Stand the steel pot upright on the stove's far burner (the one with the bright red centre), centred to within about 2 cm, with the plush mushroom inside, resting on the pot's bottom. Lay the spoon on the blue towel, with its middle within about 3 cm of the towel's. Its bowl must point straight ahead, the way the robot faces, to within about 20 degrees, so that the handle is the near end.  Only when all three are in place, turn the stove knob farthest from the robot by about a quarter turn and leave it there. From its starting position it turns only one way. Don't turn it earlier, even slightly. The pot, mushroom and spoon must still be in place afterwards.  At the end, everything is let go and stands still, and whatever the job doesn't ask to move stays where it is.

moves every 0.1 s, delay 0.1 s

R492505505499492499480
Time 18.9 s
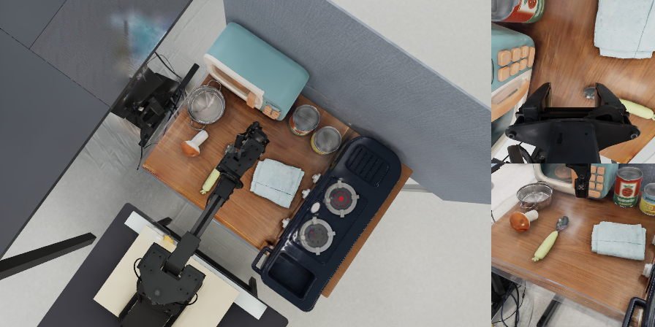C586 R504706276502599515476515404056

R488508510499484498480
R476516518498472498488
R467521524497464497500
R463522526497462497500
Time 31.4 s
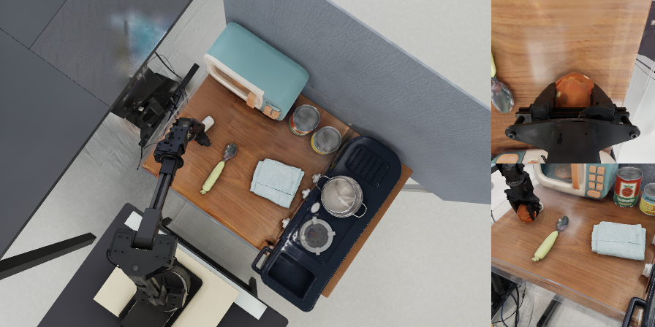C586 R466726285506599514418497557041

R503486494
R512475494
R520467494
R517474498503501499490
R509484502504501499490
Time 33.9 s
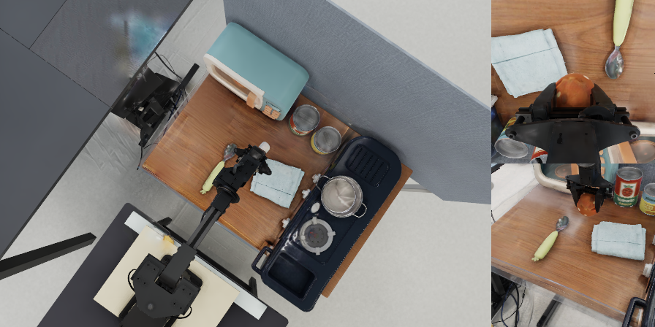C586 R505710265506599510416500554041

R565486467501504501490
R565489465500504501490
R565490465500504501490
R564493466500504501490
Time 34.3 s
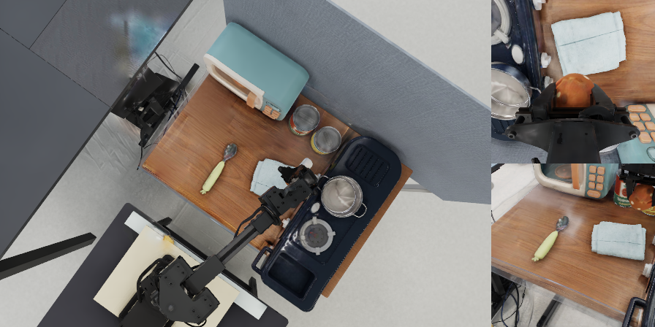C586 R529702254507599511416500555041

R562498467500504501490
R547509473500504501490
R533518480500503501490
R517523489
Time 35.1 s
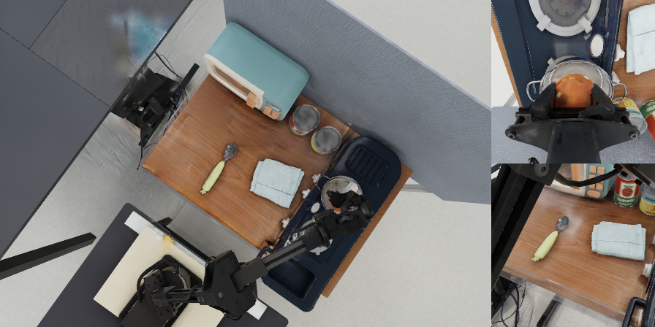C586 R553708242507599511418500558041

R498524501
R499516501500500502514
R499508501500500502514
R499506500500500501511
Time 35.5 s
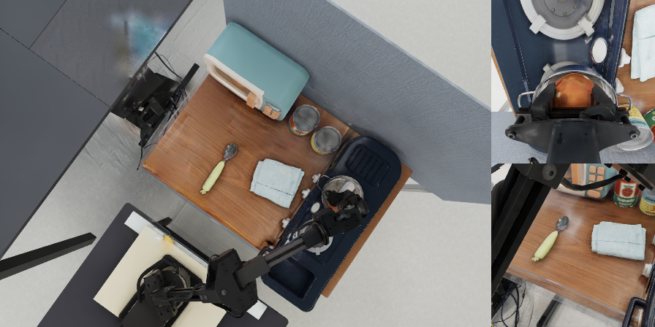C586 R553713242507599511418499558047

R499505500
R499504500
R499504500
R499503500
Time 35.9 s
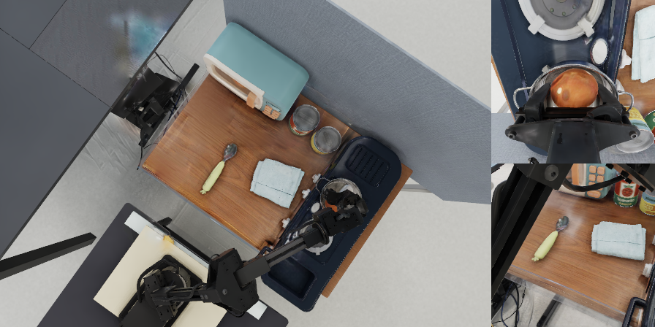C586 R553714242506599511418499558053

R499502501
R499503500
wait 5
R500488500
R500476500
R499457503500500499489
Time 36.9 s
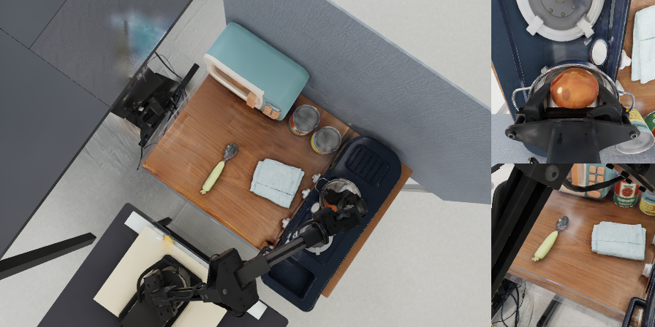C586 R552714242505599510418498557053

R498443507500500498489
R481452518499499498494
R465468527
R448491527497497500500
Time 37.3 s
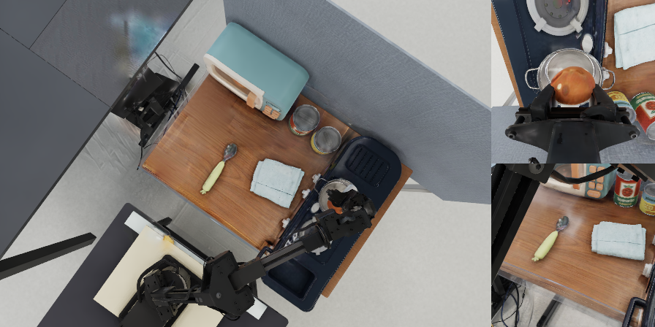C586 R549699243503599511419496559044

R441507522495495501500
R441513515496496501500
R442514511497497501500
R442515509497497500500
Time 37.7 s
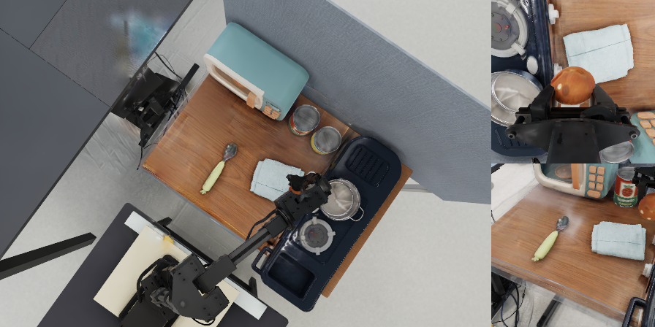C586 R527704250497600504417495556044

R442517509497496500500
R444517510497496500500
R446516509497496500500
R458511508498496500500
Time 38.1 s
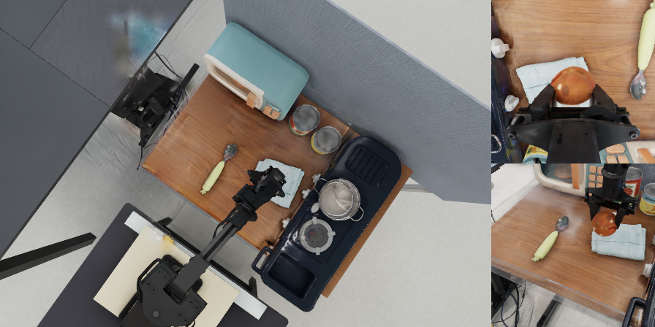C586 R505713252494600499416496555044

R470507507499496499500
R485502505
R495498503
R501496502
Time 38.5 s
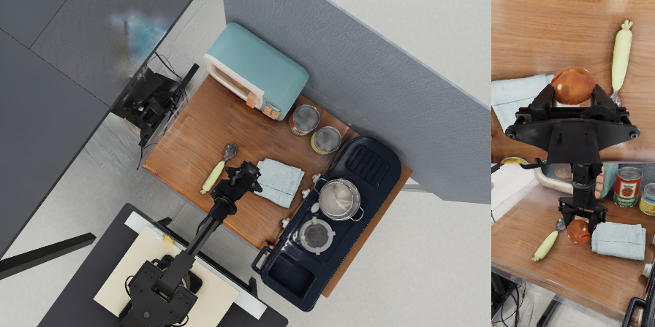C586 R495717254493600497414496551044

R501495501
R501496501
R502496501
R501497501
hold
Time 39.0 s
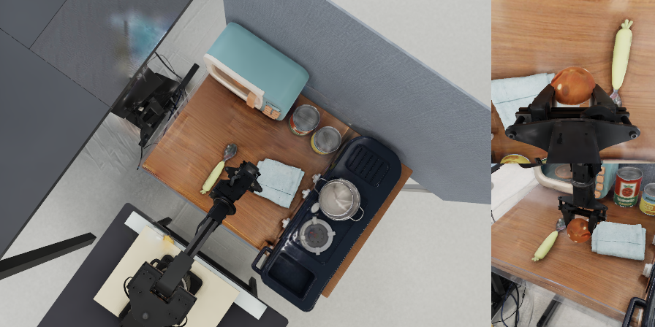C586 R495716254495600497414497552044

hold
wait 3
R500500501500501500492
R500501500500501500492
R500500500500500500495
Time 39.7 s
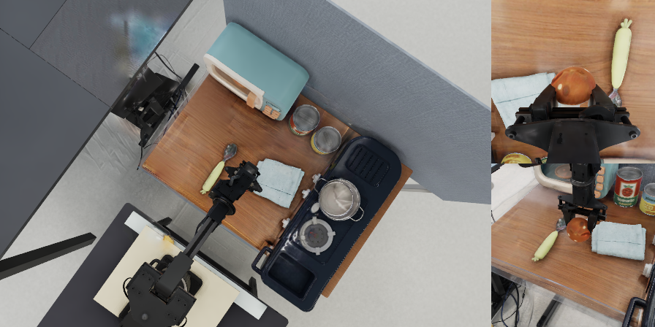C586 R495716254495600497415497552041

R500500500500499500495
R500500500500500500495
R500500500500500500505
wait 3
R500488500
R501477500
R518468496505503495500
R535464493511506490500
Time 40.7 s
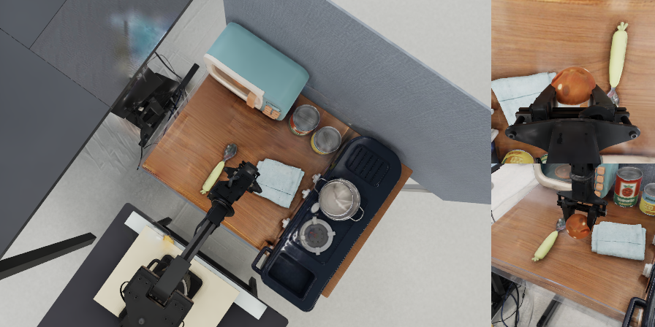C586 R495712254496600498415497552041

R549465487514510487500
R557469482515513485500
R560472481516514484500
R559472480516513484500
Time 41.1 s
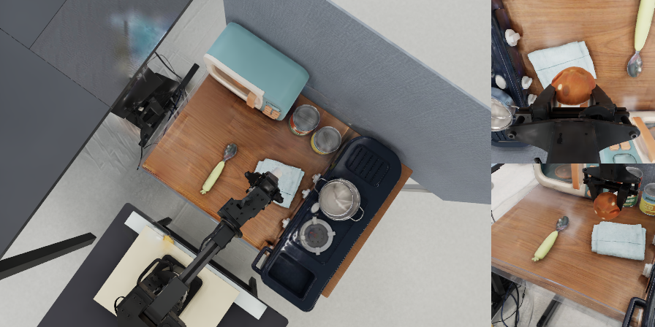C586 R511700251513598515421501561041

R561475480518514483500
R561479479520515482500
R558492479518515483500
R555503478516514485500
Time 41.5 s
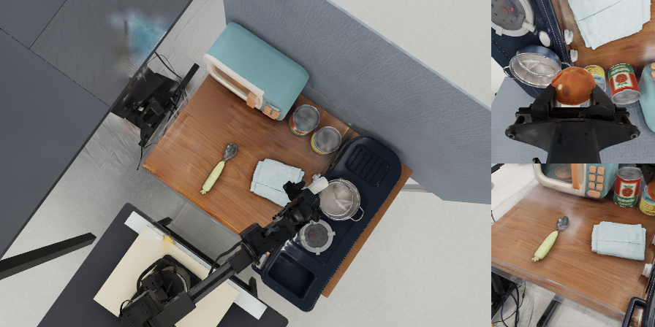C586 R534692247542584535432504573041

R539516482511510491500
R525524486507508495500
R512516492504505498500
R503511494
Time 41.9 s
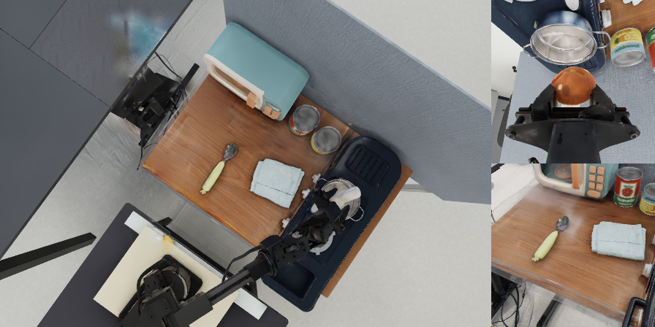C586 R548694244558569543440501580041

R502504496
R501503497
R501503497
R502503496
R501502497
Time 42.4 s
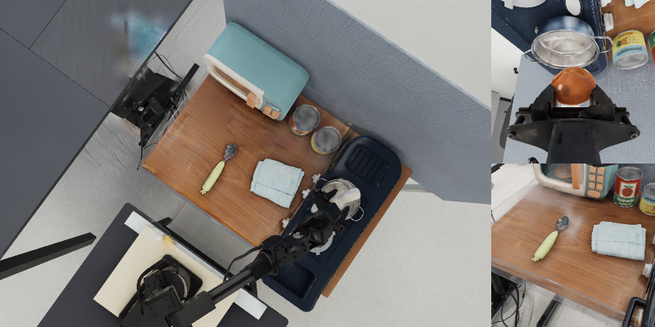C586 R548695244558569543441500581041

R501502498
hold
hold
hold
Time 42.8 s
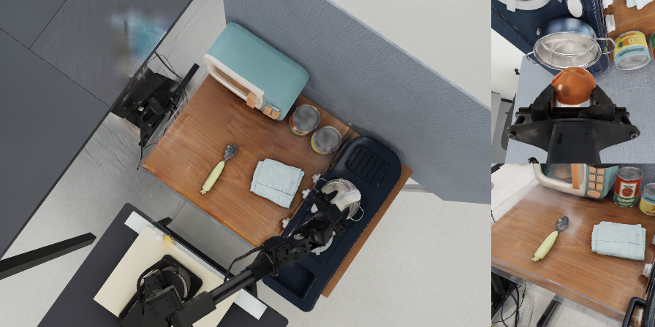C586 R548696243558569542441500581041

hold
R501503500496500506500
R501507501492499512500
R502512502487499519500
R504514504484500524500
R505516505483500525500
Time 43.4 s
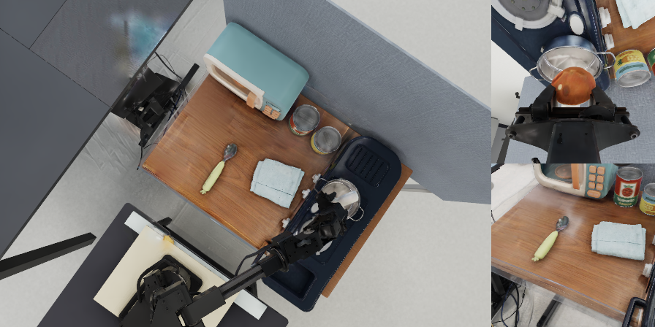C586 R548699242542585532442498582041

R505518505483500525500
R503515504486500520500
R502512505490499514500
R500507505495500507500
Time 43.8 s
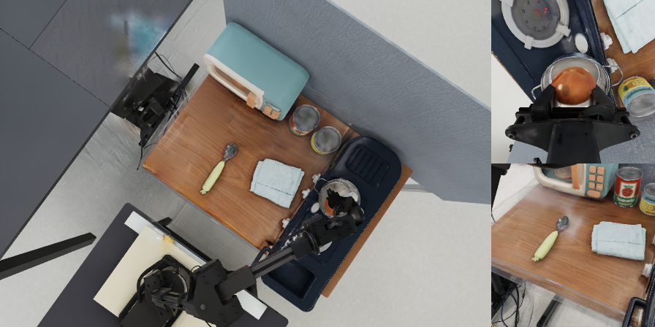C586 R550704241512598513443497582041

R501502504
R500498503
R499498502
R498498502
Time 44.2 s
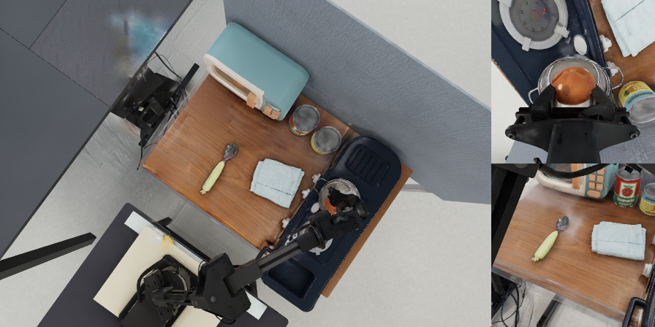C586 R551705242509599511444496582041

R499498502
R499498502
hold
hold
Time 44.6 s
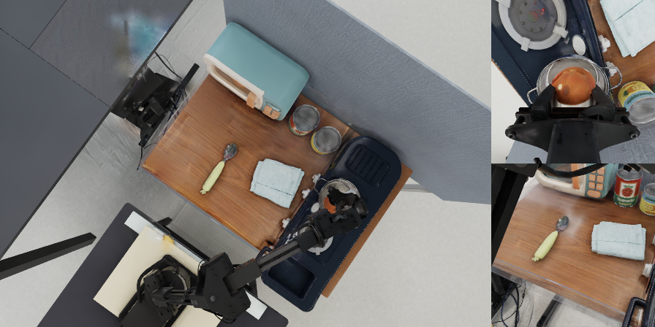C586 R550705242509599510444497583041

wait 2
R503505499
R505511499
R504515499
R503516498
R502515498
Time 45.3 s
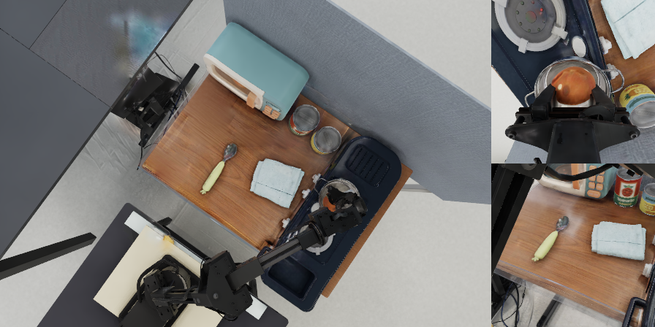C586 R551708242508599509444497583041

R502516498
R500512498499499501515
R500507498499500501515
R500504498500500500510
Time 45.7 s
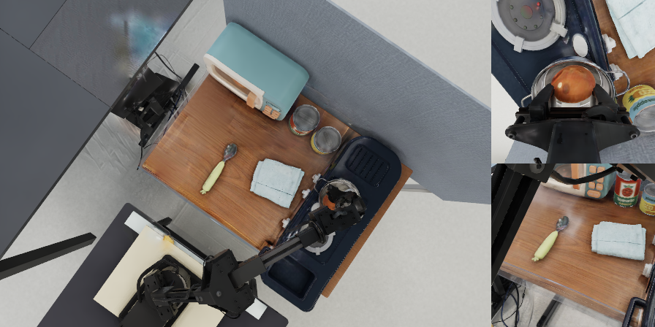C586 R551711243509599509444497583050

R500503498
R500503499
R500503498
R500495498
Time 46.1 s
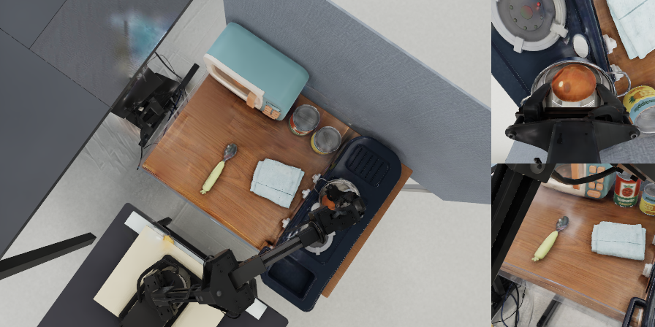C586 R551711243509599509444497583055

R500488499
R500482500
R500481500
R502477501
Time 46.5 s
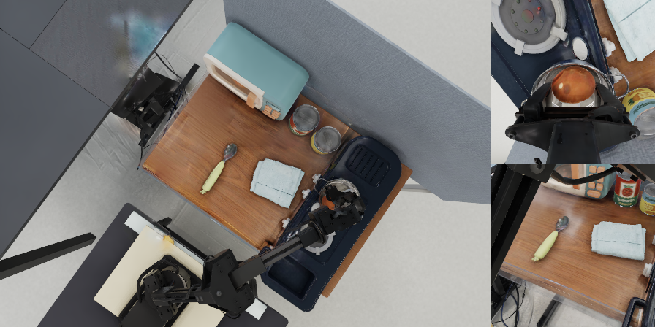C586 R551710242507599508444497583055

R501477501
R501486500
R501493500
R500496500
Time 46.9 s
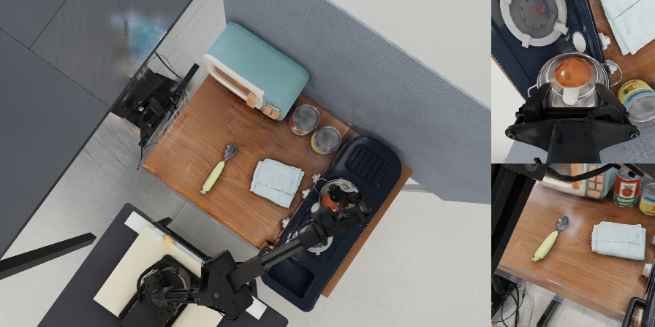C586 R551704243508599509444497582055

R500497500
R501497499
R501497500
hold
hold
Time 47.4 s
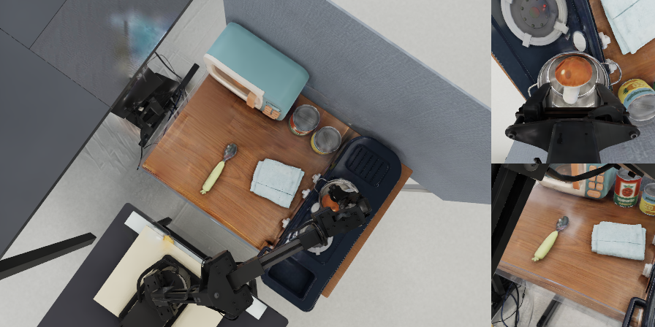C586 R551704243508599509443497582055

hold
R494491501500500500487
R489482502500500500487
R467492508499493501493
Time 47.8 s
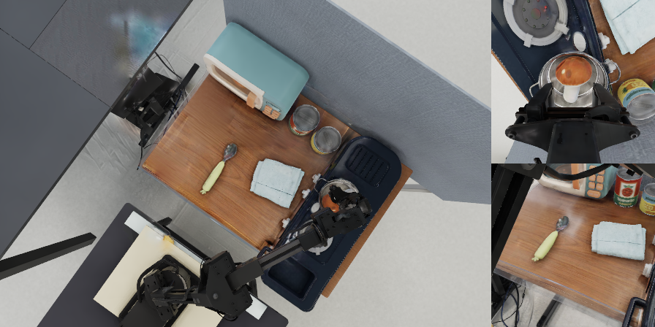C586 R551701242508599509443497582047

R447508514497487503500
R434519519496484505500
R432520522496484504500
R433520520497484503500
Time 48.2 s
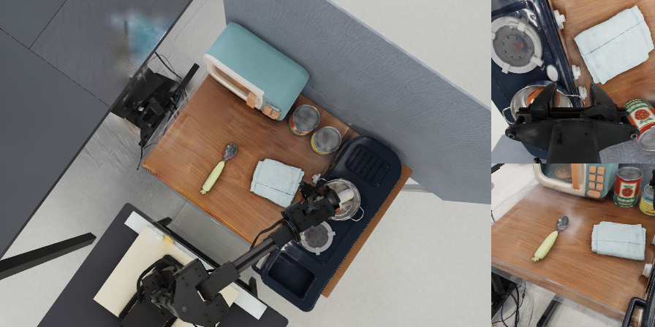C586 R532704245502600505434497575043

R433521519497485503500
R434521518497485503500
R435520518497486503500
R448516514497489503500
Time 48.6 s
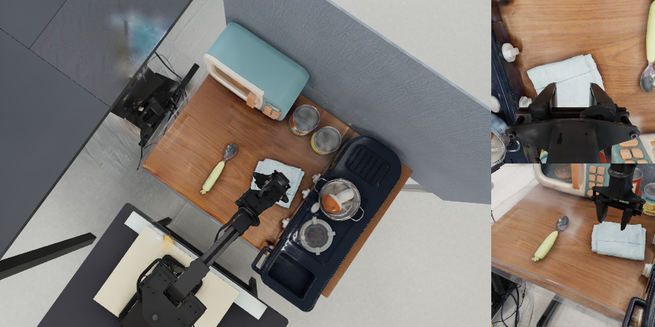C586 R508712251497600500421497561043

R461512511498491502500
R479507506499495501500
R491504502
R497502501
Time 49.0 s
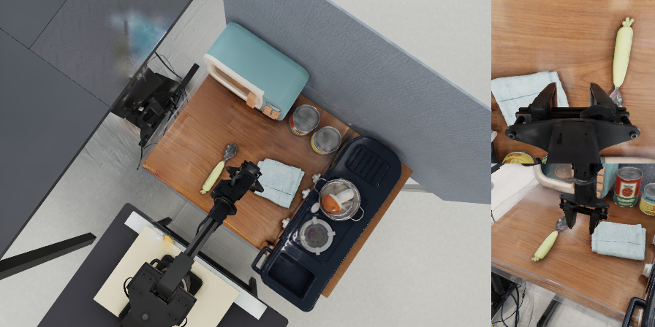C586 R496715254495600497415497552043

R498502500
R498502500
R498502500
R498501500
R498502500
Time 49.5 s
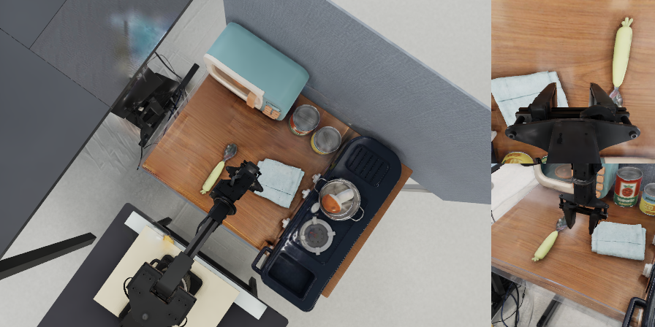C586 R495715254495600497415497552043

hold
hold
hold
R488503503
R476506506
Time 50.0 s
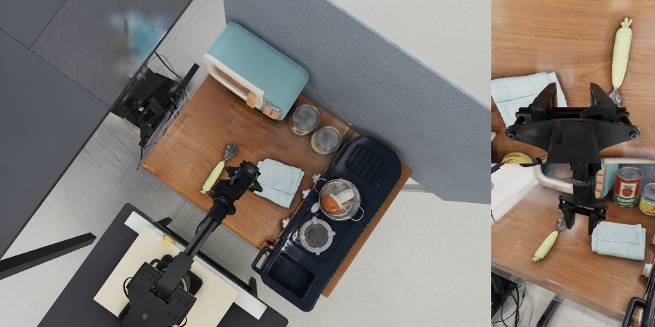C586 R495716254495600497415497553043

R462510509
R454513512
R462518510
R474521507500497500500
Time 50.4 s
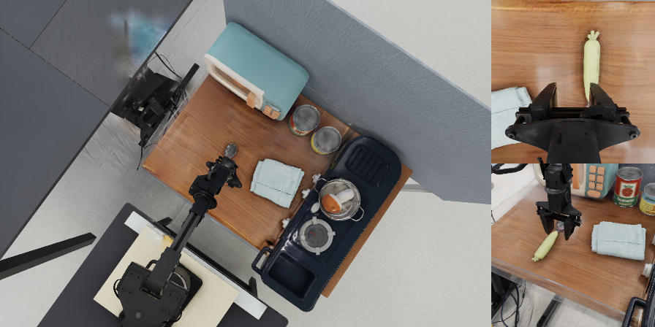C586 R482720258496600498416498554043

R488524502
R496527499
R498517498499500501466
R499507498498500501466
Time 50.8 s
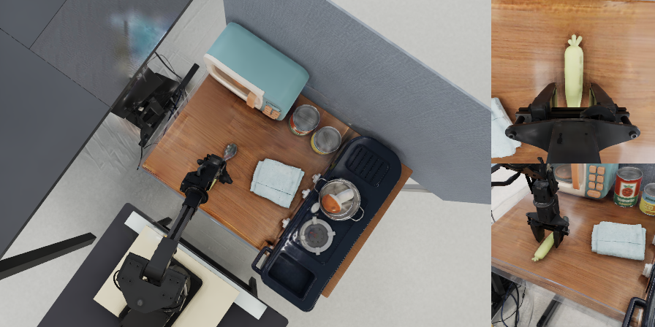C586 R477728259497600499415498552037

R500502499499500500479
R500501500500499500489
R500501501500500500489
R500501500500500500489
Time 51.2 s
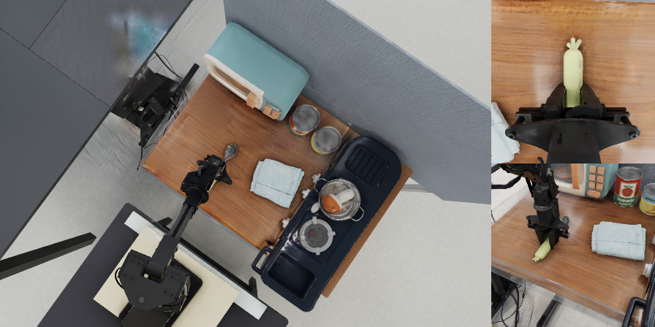C586 R477729259497600498415498552020

R501489500
R502478500
R511471499
R519468497
R517478500
R511490500
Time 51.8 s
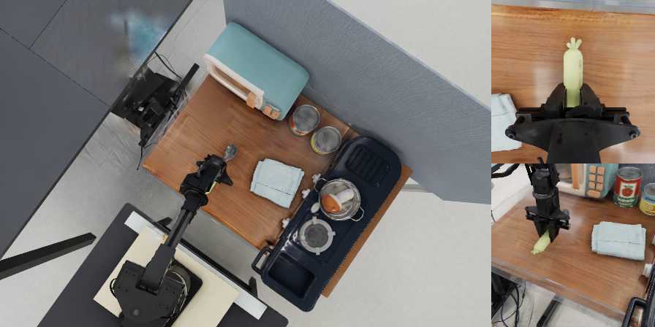C586 R479721258496600496414498552020

R504496500
R503497500
R503497500
R503497500
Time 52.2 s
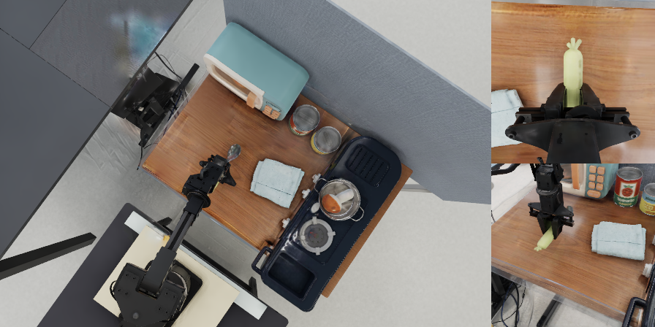C586 R480720258496600497415498552020

R502497500
R501498500
hold
hold
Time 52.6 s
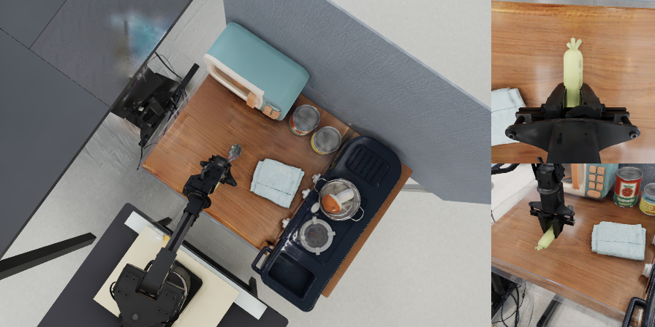C586 R480720258496600498415498552020

hold
R513499498
R524499494
R543500489500503500490
R555500485499504500490
R560501484499506500490
